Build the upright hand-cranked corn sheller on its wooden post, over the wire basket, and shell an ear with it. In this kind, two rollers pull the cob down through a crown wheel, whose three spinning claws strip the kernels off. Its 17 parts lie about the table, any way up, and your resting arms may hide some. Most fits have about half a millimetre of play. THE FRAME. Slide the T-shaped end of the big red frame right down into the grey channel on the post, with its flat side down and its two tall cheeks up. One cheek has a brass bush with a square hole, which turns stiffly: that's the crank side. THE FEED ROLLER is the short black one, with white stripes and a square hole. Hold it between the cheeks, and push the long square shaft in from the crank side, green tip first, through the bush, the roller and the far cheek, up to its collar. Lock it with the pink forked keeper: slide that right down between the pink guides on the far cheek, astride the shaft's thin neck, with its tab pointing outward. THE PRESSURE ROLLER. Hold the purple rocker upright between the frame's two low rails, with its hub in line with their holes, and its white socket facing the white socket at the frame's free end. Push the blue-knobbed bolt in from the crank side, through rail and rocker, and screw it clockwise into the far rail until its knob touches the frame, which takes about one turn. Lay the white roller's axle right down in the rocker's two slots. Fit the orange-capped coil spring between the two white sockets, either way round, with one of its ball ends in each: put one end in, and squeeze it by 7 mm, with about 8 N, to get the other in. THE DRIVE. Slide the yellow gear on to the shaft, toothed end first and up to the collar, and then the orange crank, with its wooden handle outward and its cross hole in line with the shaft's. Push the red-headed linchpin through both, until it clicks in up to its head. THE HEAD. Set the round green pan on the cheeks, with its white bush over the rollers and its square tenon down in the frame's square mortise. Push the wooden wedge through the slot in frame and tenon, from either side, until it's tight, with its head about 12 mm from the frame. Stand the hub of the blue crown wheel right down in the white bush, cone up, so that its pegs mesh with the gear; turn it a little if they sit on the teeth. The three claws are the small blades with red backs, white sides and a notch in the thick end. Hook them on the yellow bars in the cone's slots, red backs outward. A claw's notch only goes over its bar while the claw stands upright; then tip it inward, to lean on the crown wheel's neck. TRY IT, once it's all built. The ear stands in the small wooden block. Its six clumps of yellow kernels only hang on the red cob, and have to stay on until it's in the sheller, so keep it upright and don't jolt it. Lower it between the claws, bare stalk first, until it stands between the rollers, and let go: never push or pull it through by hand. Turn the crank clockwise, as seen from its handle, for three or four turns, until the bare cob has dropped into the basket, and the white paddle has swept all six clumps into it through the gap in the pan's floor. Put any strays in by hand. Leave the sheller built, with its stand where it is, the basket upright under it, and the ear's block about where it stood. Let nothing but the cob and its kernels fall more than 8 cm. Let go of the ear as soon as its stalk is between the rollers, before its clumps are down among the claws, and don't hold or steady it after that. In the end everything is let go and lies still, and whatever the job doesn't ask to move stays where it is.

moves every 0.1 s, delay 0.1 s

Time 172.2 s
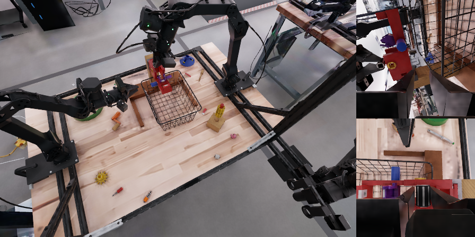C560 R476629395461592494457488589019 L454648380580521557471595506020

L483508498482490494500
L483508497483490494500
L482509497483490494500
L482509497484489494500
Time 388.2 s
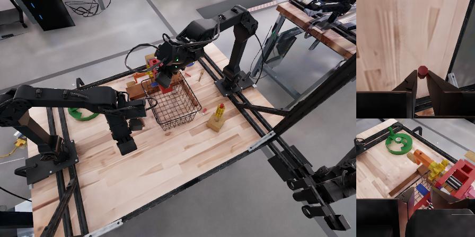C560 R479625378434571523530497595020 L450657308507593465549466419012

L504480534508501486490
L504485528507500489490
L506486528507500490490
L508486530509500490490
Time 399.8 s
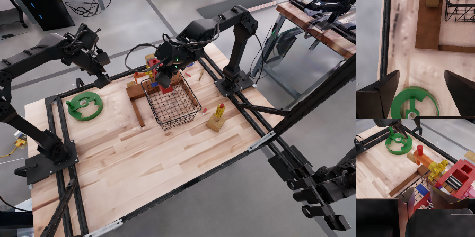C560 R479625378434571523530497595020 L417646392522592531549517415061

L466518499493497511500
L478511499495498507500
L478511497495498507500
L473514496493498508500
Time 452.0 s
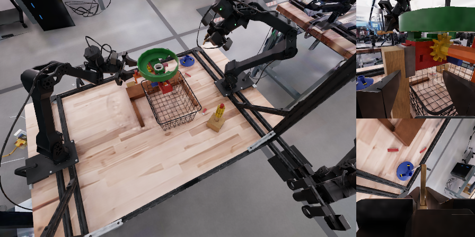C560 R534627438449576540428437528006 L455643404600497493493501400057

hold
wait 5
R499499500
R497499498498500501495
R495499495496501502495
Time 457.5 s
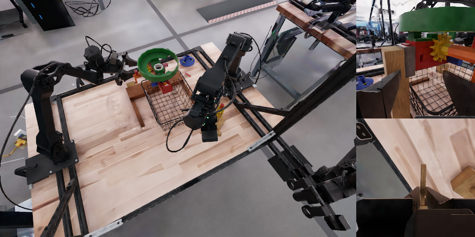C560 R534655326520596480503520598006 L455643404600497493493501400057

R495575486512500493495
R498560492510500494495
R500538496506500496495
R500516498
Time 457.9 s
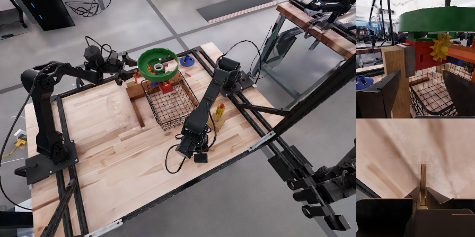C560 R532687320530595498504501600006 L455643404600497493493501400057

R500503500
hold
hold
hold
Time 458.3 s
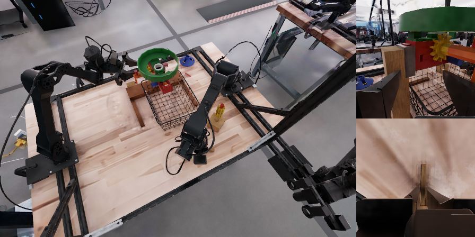C560 R532690320531595499504499600006 L455643404600497493493501400057

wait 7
R500500499500500500515
R500500500500500500515
R500500499500500500512
R500500500
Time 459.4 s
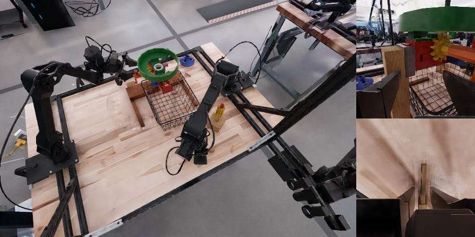C560 R532689320531595499504500600019 L455643404600497493493501400057

hold
hold
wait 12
R499494500500500501512
R497488501500500501512
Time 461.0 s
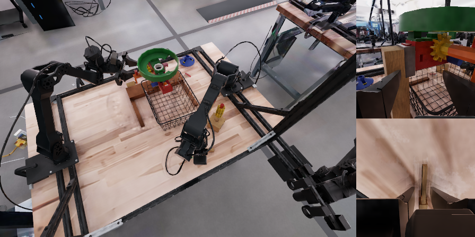C560 R532689320531595499504500600021 L455643404600497493493501400057

R496485500500500501508
R495485501
R497489501
R500488501501500504500
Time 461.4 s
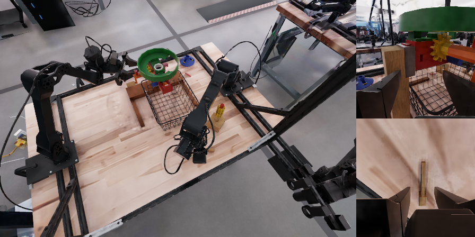C560 R531685320530595499505500600031 L455643404600497493493501400057

R503488502502501508500
R505486502503501510500
R504489502503501509500
R503489502502501509500
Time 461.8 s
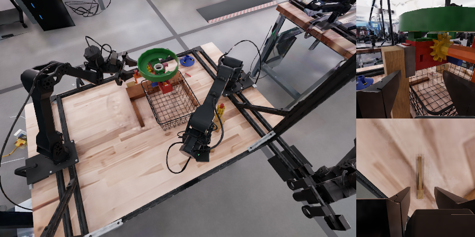C560 R531679320520598502505497600031 L455643404600497493493501400057

R504488503502502510500
R504487504502502512500
R503490502501501509500
R503491502501501508500
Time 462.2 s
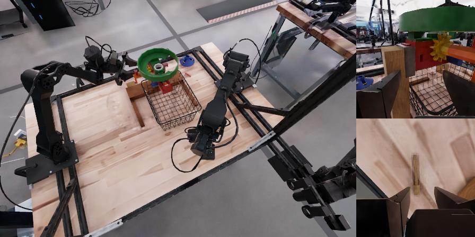C560 R533674322506600505507495600031 L455643404600497493493501400057

R503488502500502509500
R504485502500502511500
R504488502500502509500
R504489502499502508500
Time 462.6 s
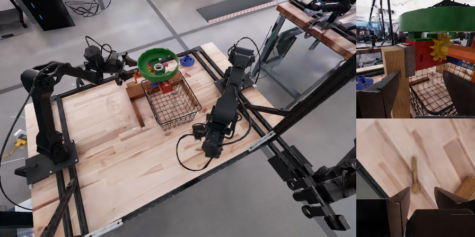C560 R534670322495600505509496599031 L455643404600497493493501400057

R504488503499502509500
R502486503498503510500
R503487503499502509500
R503488503498502510500
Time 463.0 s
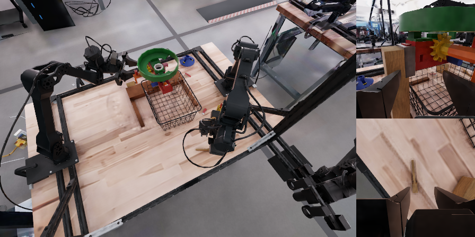C560 R535665323482598504512498599031 L455643404600497493493501400057

R504487503498503512500
R504486503498503512500
R505494502500504514500
R505501501501505517500
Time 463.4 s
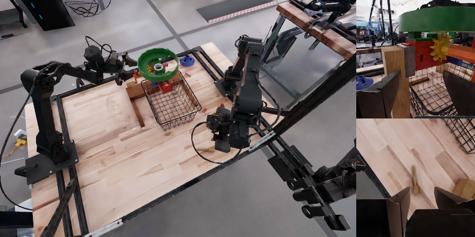C560 R537660324467595502515503599031 L455643404600497493493501400057

R505508499503503515500
R503512497503502511500
R502515497504501509500
R503514497503501509500
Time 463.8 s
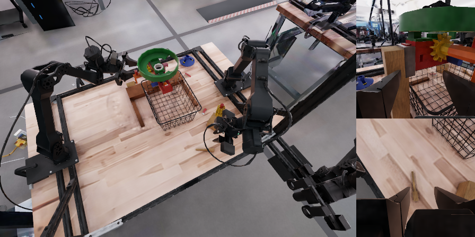C560 R539662324450586506517503598031 L455643404600497493493501400057

R502509498502501505500
R502508498502500505500
R503511498503500507500
R504514497504499508500
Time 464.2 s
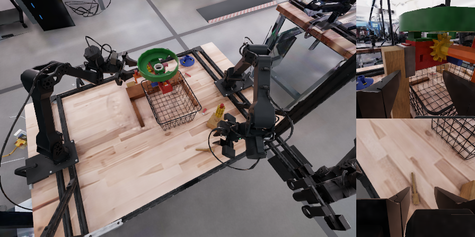C560 R539667323441580510518501598031 L455643404600497493493501400057

R505515497503500508500
R503511498502500506500
R503510498502499507500
R504511498502499508500
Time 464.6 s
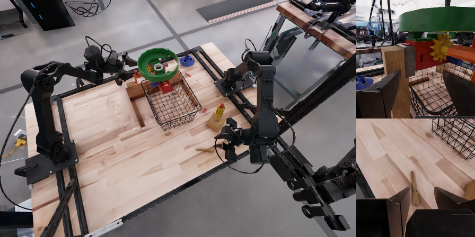C560 R541671323433574512517499598031 L455643404600497493493501400057

R505513498502499509500
R505514498502499508500
R503509498501499506500
R503507499501498506500
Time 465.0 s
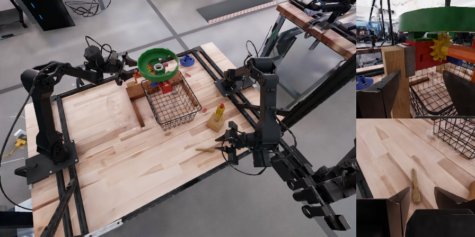C560 R543677322425565512515498599031 L455643404600497493493501400057

R504507498501498506500
R504509498501498506500
R504508498500498506500
R503507499500499505500
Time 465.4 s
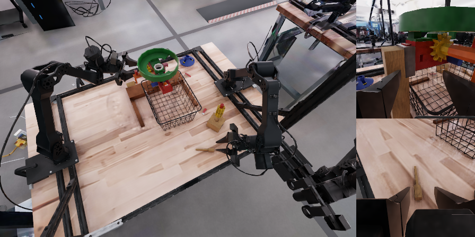C560 R544680321419558511512498599031 L455643404600497493493501400057

R503506499501499505500
R503505499501499504500
R503504499500498503500
R503503499500498503500
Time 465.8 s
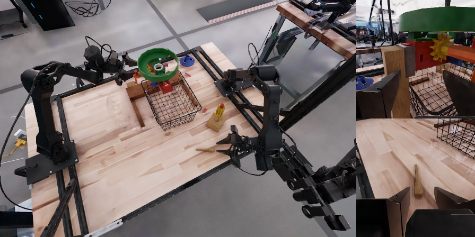C560 R545682321416553510510498599031 L455643404600497493493501400057

R503505499500498503500
R503505499500499503500
R502504500500499503500
R502504499500499503500
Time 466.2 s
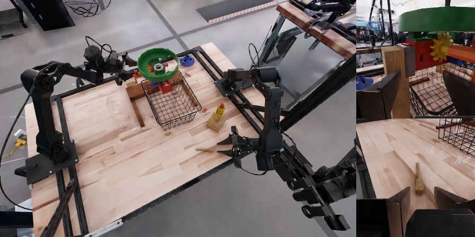C560 R546683320413550507508499600031 L455643404600497493493501400057

R503503499500498503500
R503504499500498503500
R503504499500499503500
R502504499500499503500
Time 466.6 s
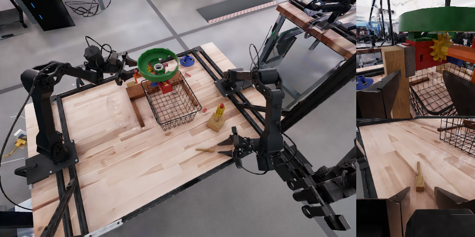C560 R547685320412546506506499600031 L455643404600497493493501400057

R502504499500499503500
R502504500500499503500
R501502501
hold
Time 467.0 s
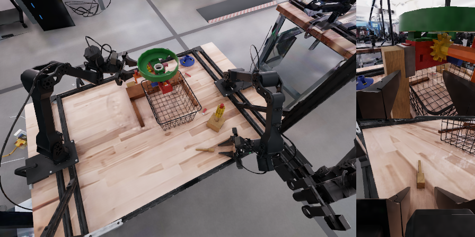C560 R548686320410542504504500600031 L455643404600497493493501400057

hold
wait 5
R496503500
R485507499
R475509500499500500500
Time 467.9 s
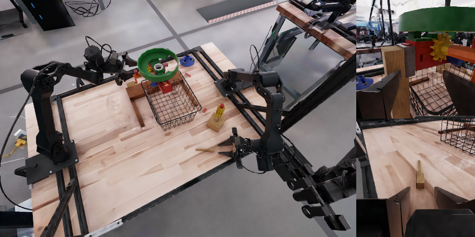C560 R547687320409542504504499600031 L455643404600497493493501400057

R479508500
R490503500
R498500500
hold
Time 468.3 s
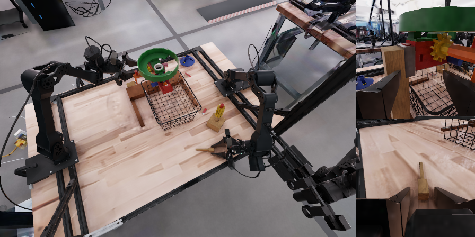C560 R540690320410543503504501600031 L455643404600497493493501400057

hold
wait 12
R500500500500500500469
R500500500500500500469
R500500500500500500481
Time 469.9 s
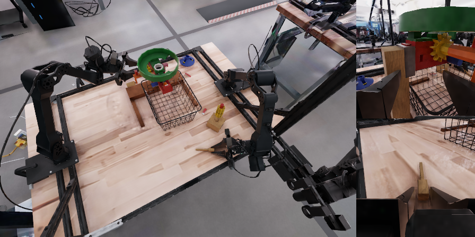C560 R540689320410543503504501600020 L455643404600497493493501400057

R500500500500500500487
R500500500500500500487
R500500501501500500487
hold
hold
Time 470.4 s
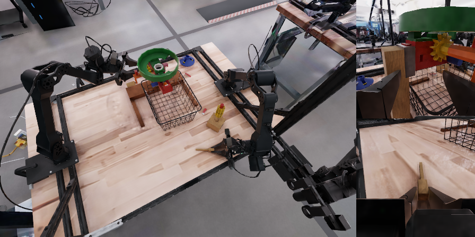C560 R540689320410543504504501600014 L455643404600497493493501400057

hold
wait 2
R500491495497500499490
R501466483491500499490
R503430471483500499490
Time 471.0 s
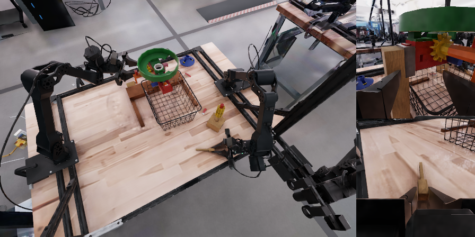C560 R540689319410543503504501600014 L455643404600497493493501400057

R503396469477500499490
R502372479473500498490
R500360497471500498490
R499363517471500498490
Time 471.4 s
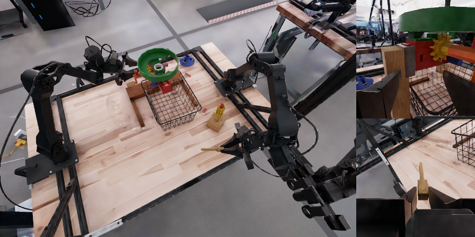C560 R542652307411544491505529596014 L455643404600497493493501400057

R498380532474500498490
R497408537480500498490
R498444527488500499490
R499478512495500500490
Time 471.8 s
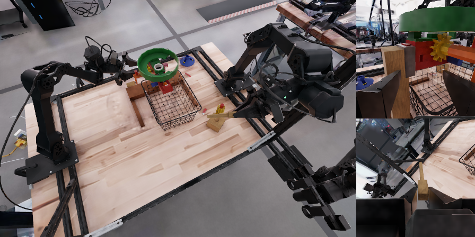C560 R540600317412541475506562578014 L455643404600497493493501400057

R500497502
hold
hold
hold
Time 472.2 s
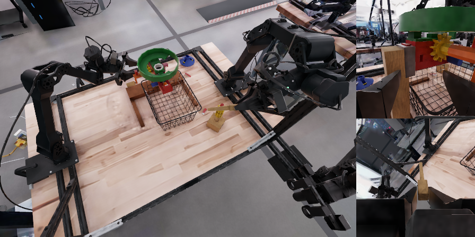C560 R540598319412540474506564577014 L455643404600497493493501400057

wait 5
R498501501
R493501503501501499490
R486503507503502497490
R478505511504503496490
R471507515505503495490
